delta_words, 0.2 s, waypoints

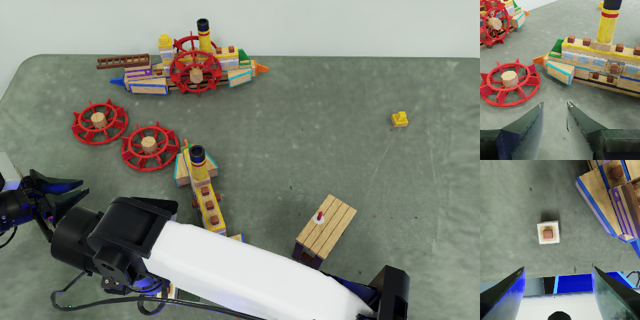R -114 566 179, -1 99 16, 100 2 -9, 56. L -278 560 341, 71 40 59, 64 0 -77, 19. Camera 708, 0 81 58, 100 0 0

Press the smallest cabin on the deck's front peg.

R left 12 down 6 near 6 tipaway 5 ccw 4 tipright 1 open 1 L right 0 close 1
